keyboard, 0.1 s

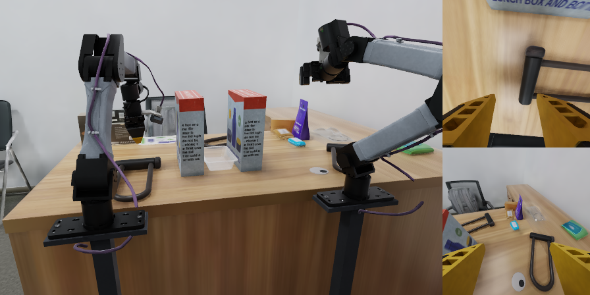R 330 56 950, 10 34 94, 99 -5 -9, 92. L -300 263 974, 7 100 5, 30 3 -95, 57. Camera 372, 0 30 96, 100 0 0

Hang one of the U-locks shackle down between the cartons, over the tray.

R> f1 L> f3 w1 k1 e1 x1
